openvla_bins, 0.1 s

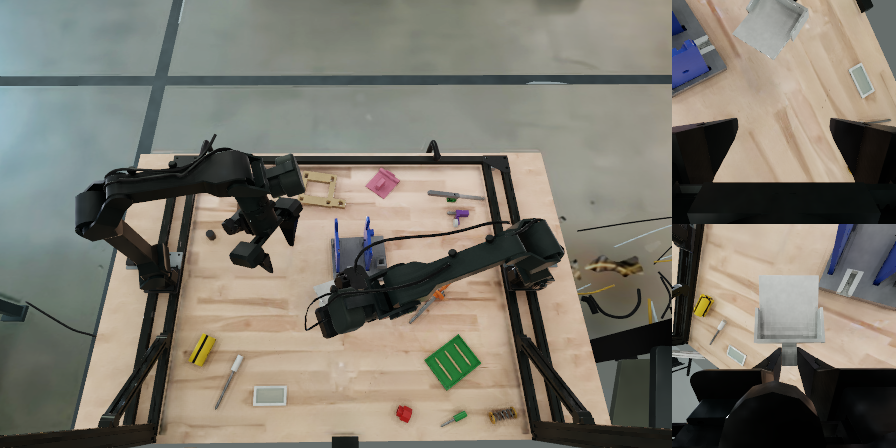R 21 200 884, -41 34 85, 85 -21 49, 16. L -119 67 863, 26 75 61, -46 65 -61, 79. Camera 1027, 1 -42 -91

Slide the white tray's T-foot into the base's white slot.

129 129 132 131 134 131 0 128 128 128 128 128 128 255
